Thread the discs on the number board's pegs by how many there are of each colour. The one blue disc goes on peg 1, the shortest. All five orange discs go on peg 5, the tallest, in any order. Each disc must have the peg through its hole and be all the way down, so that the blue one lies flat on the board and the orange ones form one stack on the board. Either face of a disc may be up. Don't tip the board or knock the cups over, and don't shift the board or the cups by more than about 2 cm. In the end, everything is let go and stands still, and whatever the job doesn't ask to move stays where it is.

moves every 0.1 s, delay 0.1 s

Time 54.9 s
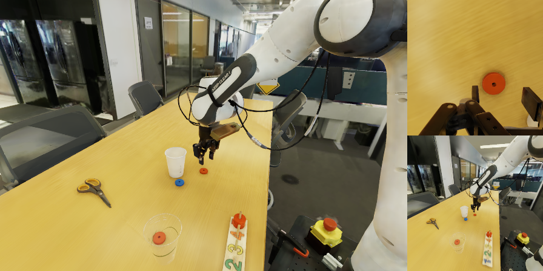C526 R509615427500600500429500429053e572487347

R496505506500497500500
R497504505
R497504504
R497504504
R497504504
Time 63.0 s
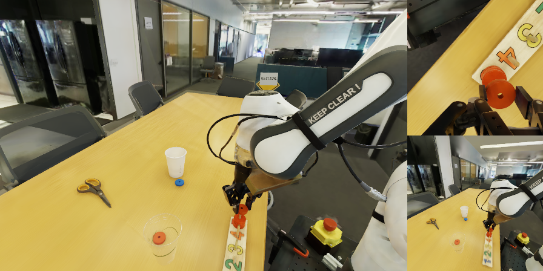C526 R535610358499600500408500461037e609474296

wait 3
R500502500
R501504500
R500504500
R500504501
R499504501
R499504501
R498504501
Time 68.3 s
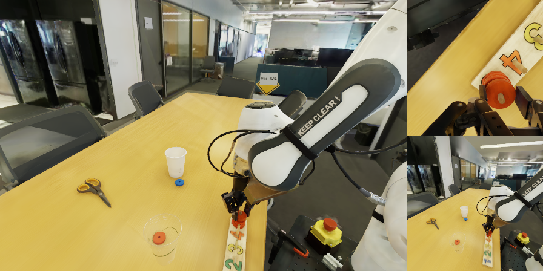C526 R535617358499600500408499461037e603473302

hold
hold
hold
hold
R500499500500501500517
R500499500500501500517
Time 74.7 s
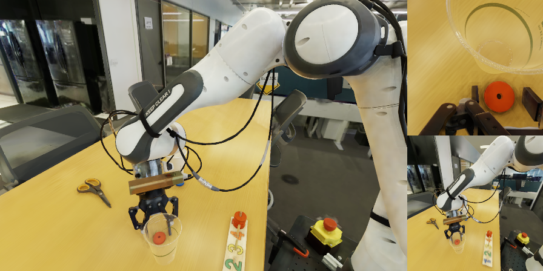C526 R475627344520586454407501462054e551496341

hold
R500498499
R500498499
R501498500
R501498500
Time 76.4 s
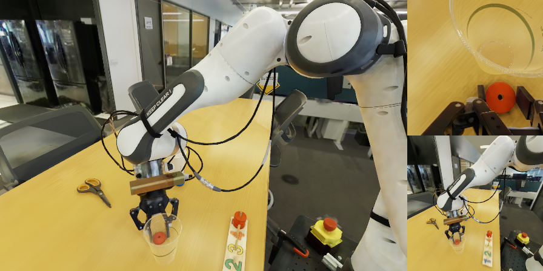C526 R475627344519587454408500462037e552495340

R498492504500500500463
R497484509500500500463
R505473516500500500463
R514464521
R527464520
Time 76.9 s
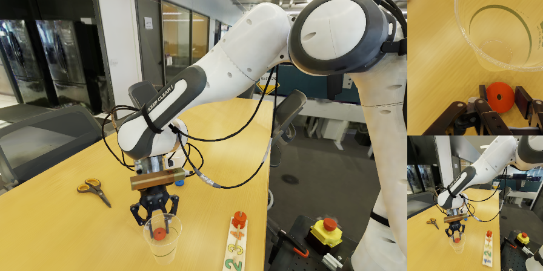C526 R476622347518587454407500462037e555493340

R538467517
R545474512
R550479507
R552481504
R552482503
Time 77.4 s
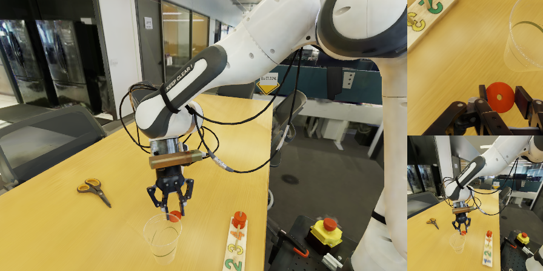C526 R489613353519587454407500462037e564486336

R552481503
R552481503
R551481503
R551480503
R551480503
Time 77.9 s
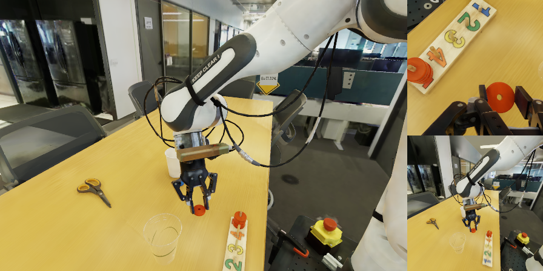C526 R507608354519587454408500462037e575479330

R549480504
R550481504
R551483505
R545486505
R541493505
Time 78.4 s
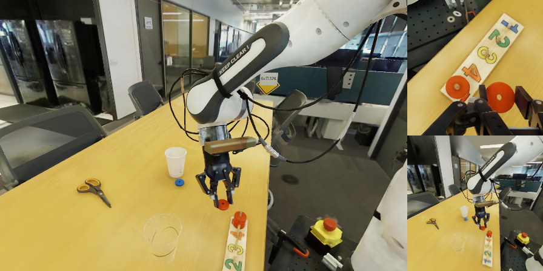C526 R524603355518586452407499463037e585475323

R536499506
R532503506502497498490
R523503507502497498490
R515506508502498499490
R509508509503498499490
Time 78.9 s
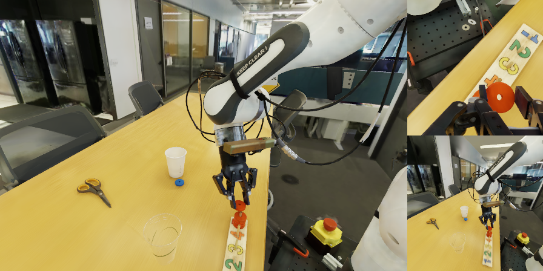C526 R533604355518586451407499463037e589474319

R507510509503498499490
R506510510503498499490
R506510510502498499490
R504510511502498499490
R503511511502498499490
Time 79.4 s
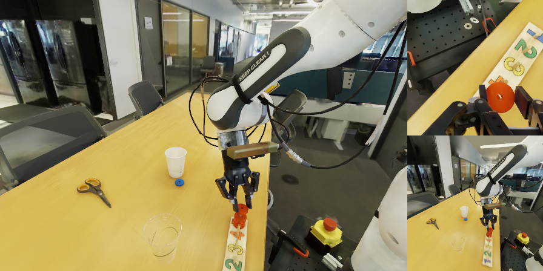C526 R535607354517586452407498463037e589474319

R502511511502498498490
R502509510502498498490
R501507511502498498490
R501505511502498498490
R501503511502498498490
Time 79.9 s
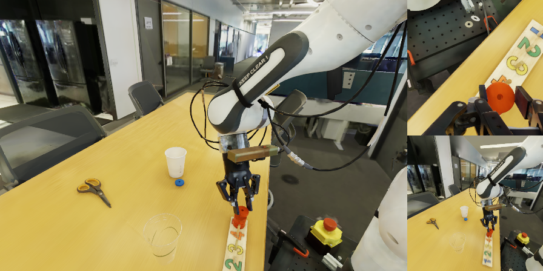C526 R535609354517586452407498463037e589474320

R501503511502498498490
R501503511502498498490
R500502509
R498501507
R497500505
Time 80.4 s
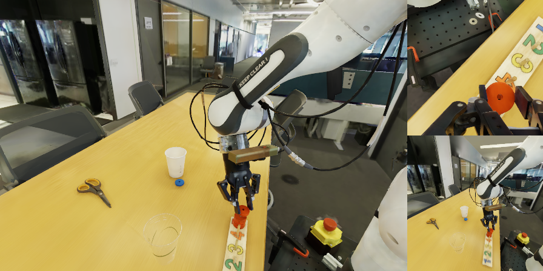C526 R536610356519587454408500461037e588474320

R496500503
R497499501
hold
R500499498
R501499497
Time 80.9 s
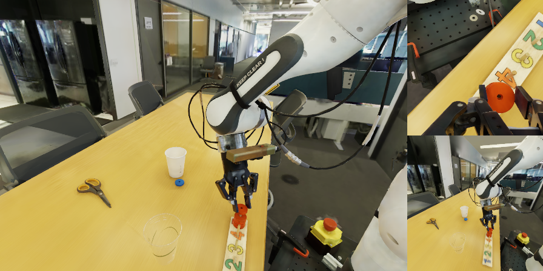C526 R535610358519587454408500461037e587474322

R501499497
R501499497
R501499498
R502499498
R502499499
R502499499
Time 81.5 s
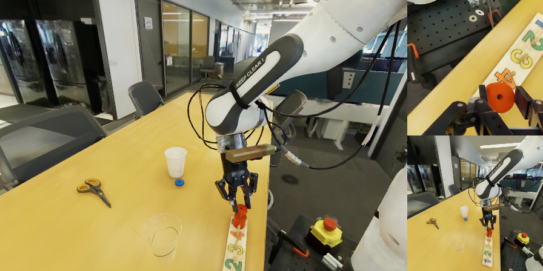C526 R535610357520587454408500462037e587474322

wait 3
R500501499
R500502499
R500503499
R501503499
R501504499
R501504499
R500504499
R500504500
R500504500
R500504500
R499504500
R499504501
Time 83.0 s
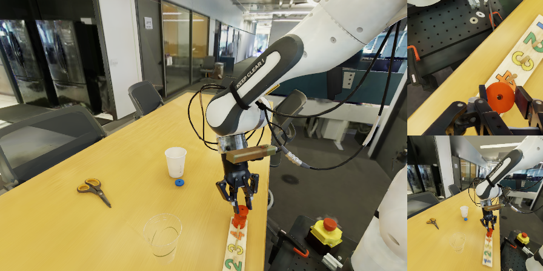C526 R536610357520586454408501462037e587474322

R498503501
R499502501
R499502501
R499502501
R499503501
R499503501
R499503501
R499504501
R499504501
R499505501
R499505501
R499505501
R499505501
R499505501
R499505501
R499505501
R499505501
R499505501
R499505501
R499505501
R499505501
R499505501
R499505501
R499500500
R500494500
R500494500
R500494500
R500494500
R500494500
R500494500
R500494500
R500494500
R500495500
R501496499
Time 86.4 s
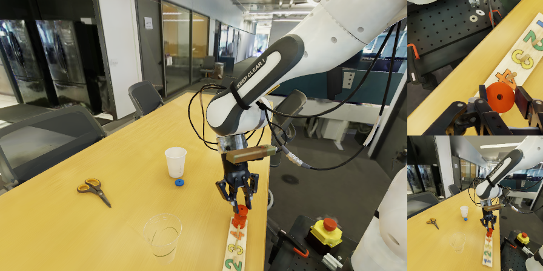C526 R536610357519587455408500462037e588474321

R501497499
R502498498
R502499498
R501500498
R501500499
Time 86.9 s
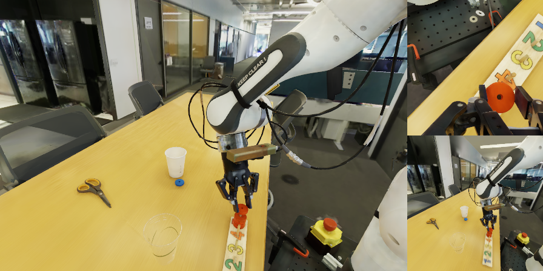C526 R536609357519587454408500461037e588474321

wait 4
R499502501
R498505501
R498505501
R498506501
R498506501
R498506501
R498507501
R498507501
R498507501
R498506502
R498504502
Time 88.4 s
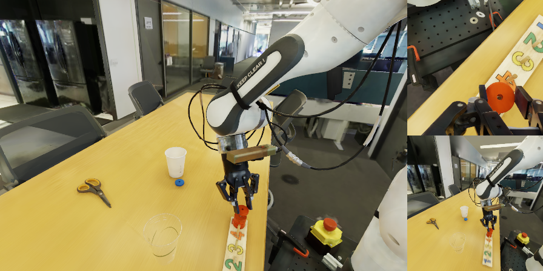C526 R536610357520586454408501462037e587474322

R498502501
R498502501
R498502501
R498502501
R498502501
R498503501
R499503501
R499503501
R499503501
R499504501
R499505501
R499505501
R499505501
R499505501
R499505501
R499505501
R499505501
R499505501
R499505501
R499505501
R499505501
R499505501
R499505501
R499505501
R499499501
R500494500
R500494500
R501494500
R501494499
R502494498
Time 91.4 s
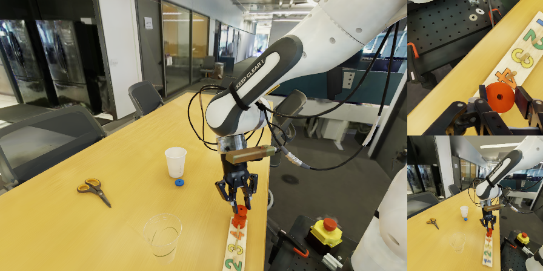C526 R535611357519587455408500462037e587475322

R502494498
R502495498
R503495498
R503495497
R502495498
R502496499
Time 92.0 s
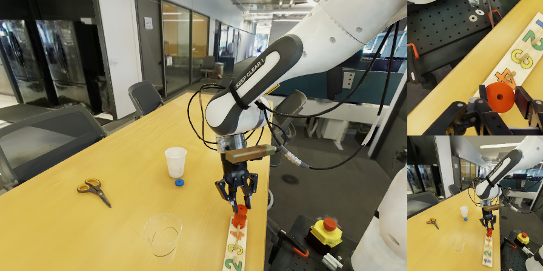C526 R535610357520587454408501461037e587474322

R501498499
R501499500
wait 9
R500503500
R499505500
R499505500
R498505501
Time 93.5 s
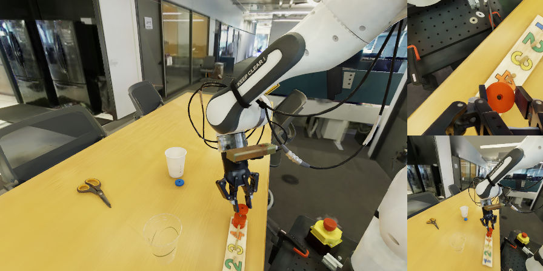C526 R536609357520587454408501461037e588474321

R498506501
R497506501
R497506501
R497506502
R497506502
R497507502
R497506502
R497505502
R498503501
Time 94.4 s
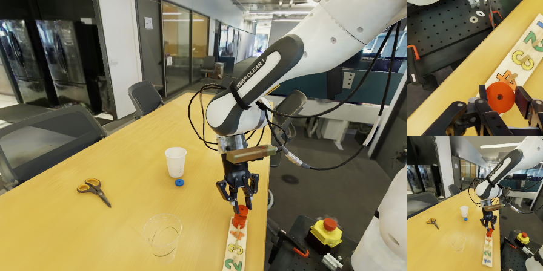C526 R536611357520587454408501462037e587474322

R498502500
R498502500
R498502501
R498502501
R498503501
R498503501
R498503500
R498503500
R498504501
R498504501
R498505501
R498505501
R498505501
R498505500
R498505501
R498505501
R498505500
R498505500
R498505500
R498505500
R498505500
R498505500
R498505501
R498505500
R499500500
R499494500
R499494500
R499494500
R500494500
R500494500
R500494500
R500494499
R501495499
R502495498
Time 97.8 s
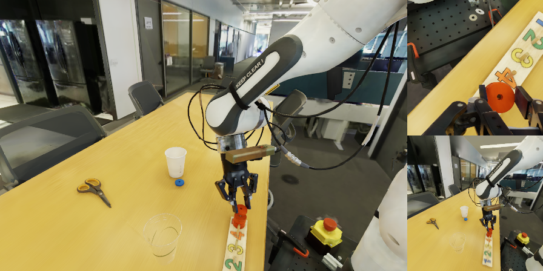C526 R535610358519587454408500462037e587475322

R502496498
R502496497
R502497497
R502498498
R501499499
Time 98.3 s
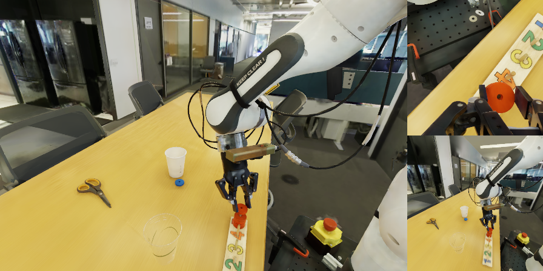C526 R535609357519587454408500462037e588474321

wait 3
R500503500
R499505500
R499505500
R499506500
R499506500
R499507500
R499507500
R499508500
R499508500
R499508500
R499508501
R498508501
R498508501
R498507501
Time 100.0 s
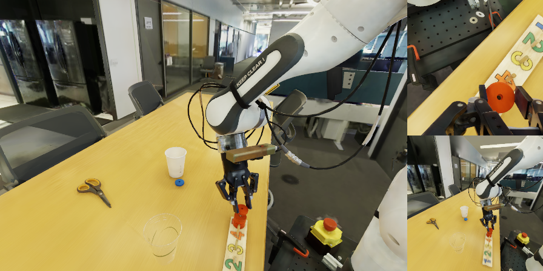C526 R536610357520586454408501461037e587474322

R498504501
R499502501
hold
hold
hold
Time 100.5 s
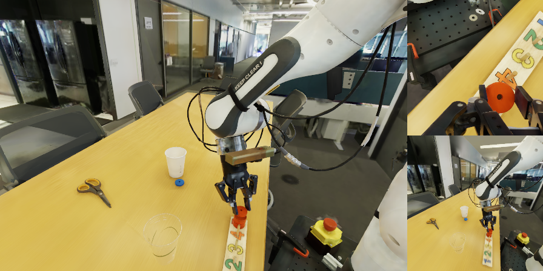C526 R535612357520587454408501462037e586475323

R500499500
R500500500
hold
R500501500
R500502500
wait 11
R500502500
R500505500
R500508500
R501509499
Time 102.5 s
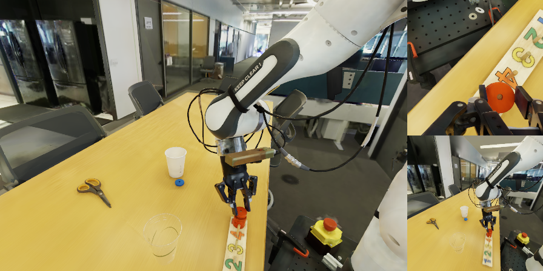C526 R535613357519587454408501462037e586475323

R501507499
R500504499
hold
hold
hold
R500501500500499501517
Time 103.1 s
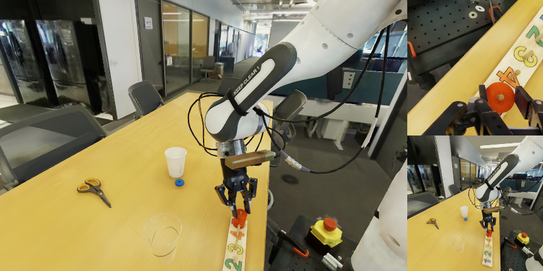C526 R535615357520587454407501462037e585475324

R500501500500499501517
R500501500500499501517
R500500500499500500510
R500489500
R499479501
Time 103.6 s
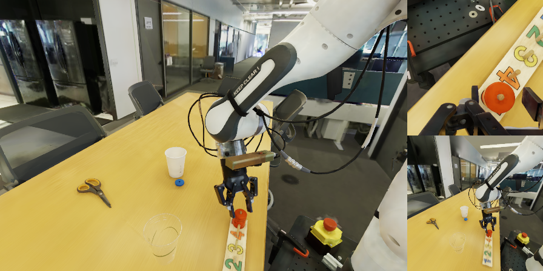C526 R535615357519587454408500462054e586475323

R493467508505497502500
R486457514510495505500
R476460524516492508500
R470468532521490509500
R466481539523489510500
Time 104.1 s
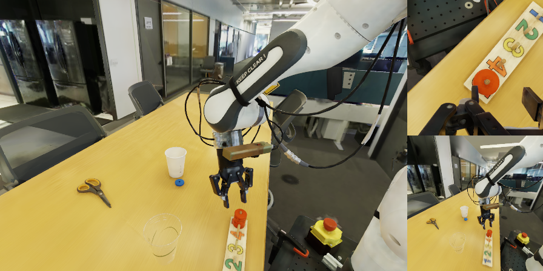C526 R528606363514593465410497457054e588474319

R464492542524489510500
R464500543523490510500
R464503544523490510500
R463506543522490511500
R462508543521490511500
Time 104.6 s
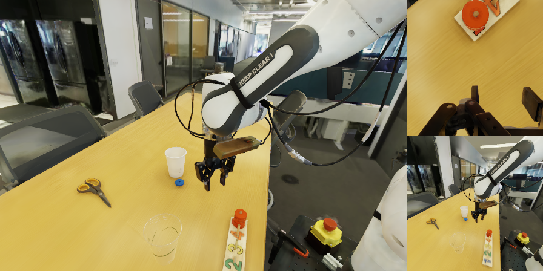C526 R512605378500600495417497445054e588474318

R461509542521490512500
R460509542520490513500
R460512541519491514500
R460515541519492514500
R464521540517492514500
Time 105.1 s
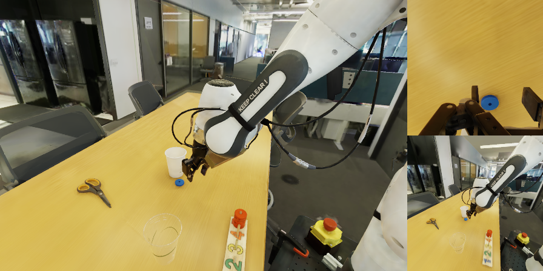C526 R496607393480596521426499433054e582476325

R467525537515493514500
R476522526510495510500
R478523521507497507500
R477522518506498505500
R479519516504499503500
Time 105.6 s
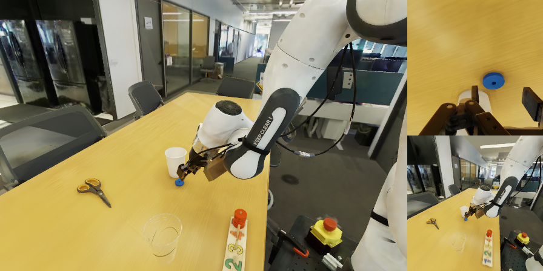C526 R489615402465588532431499428054e572482335

R482518515503499501500
R487513512
R492507511
R495503509
R497500507
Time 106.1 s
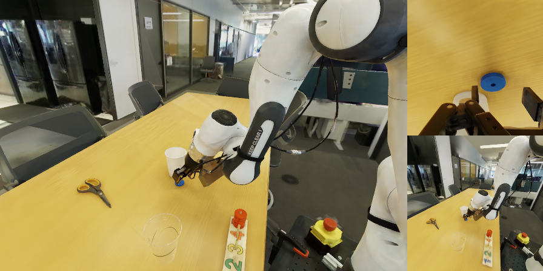C526 R485620404463587533432499427054e564486336

R498499506
R498500506
R498500505
R499501504
R499501502
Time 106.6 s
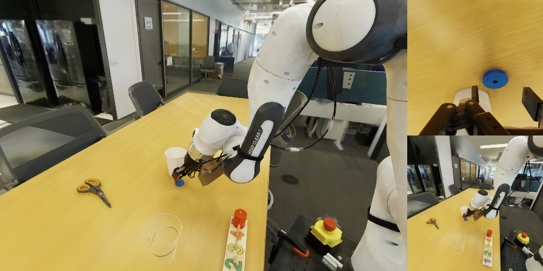C526 R485619406463587534432499427054e563486336

hold
hold
hold
hold
hold
hold
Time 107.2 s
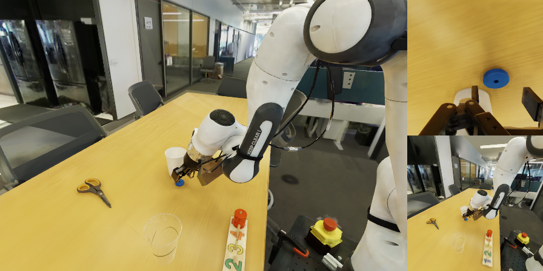C526 R485620406463587534432500427054e562487337

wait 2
R498505501
R496509503
R495513505
R494514506
R494513506
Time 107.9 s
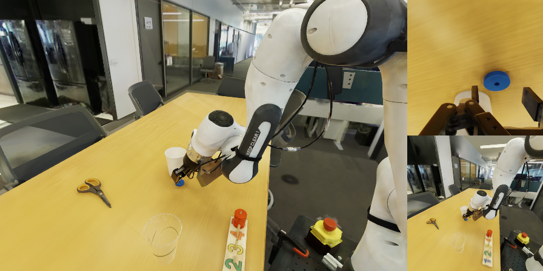C526 R484622407465587534432501427054e561488337

R493512506
R493511506
R492511506
R493510505
R494508504
